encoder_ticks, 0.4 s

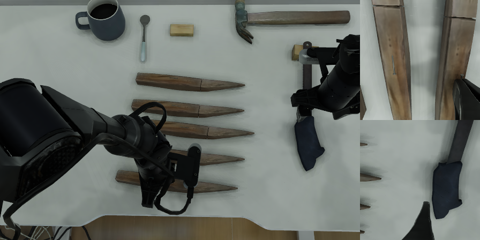R joints 5 120 -59 3 33 0, 336 -258 111, 1 5 -100, 6 -100 -4, 69. L joints -45 127 -55 7 22 46, 216 74 44, -1 1 -100, -99 15 1, 1. Camera -5 0 842, 41 3 -91, 0 -100 -3
2106,3408,1375,2086,2424,2045,69,1536,3491,1422,2123,2300,2569,1

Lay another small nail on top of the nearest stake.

2106,3408,1375,2086,2424,2045,70,1534,3502,1413,2127,2290,2574,0
